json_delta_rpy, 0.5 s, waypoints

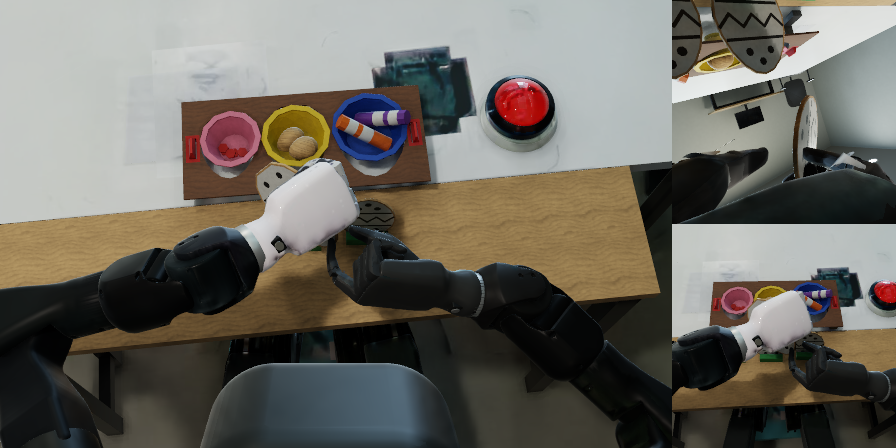R 410 -7 193, 72 65 -25, -58 76 30, 25, tips -30 104 170, -35 150 183, -33 98 111, -53 109 113, -68 107 107. L 442 21 230, 57 24 -79, 45 -89 5, 0, tips -25 137 115, -18 167 117, -5 129 78, 15 132 75, 29 136 74. Camera 20 3 1215, 37 0 -93, 0 -100 0

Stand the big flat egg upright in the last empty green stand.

{"right": {"position": {"x": 56.8, "y": -104.2, "z": 15.5}, "rotation": {"roll": 9.1, "pitch": 7.4, "yaw": -27.8}, "grip": 0.35, "thumb": {"thumb_x": 0.1, "thumb_y": 0.5, "thumb_z": -0.2}, "index": {"index_x": 0.0, "index_y": -0.1, "index_z": 0.0}}, "left": {"position": {"x": -7.8, "y": 44.2, "z": 11.1}, "rotation": {"roll": -29.3, "pitch": 12.5, "yaw": -6.1}, "thumb": {"thumb_x": -0.1, "thumb_y": -0.5, "thumb_z": 0.2}}}
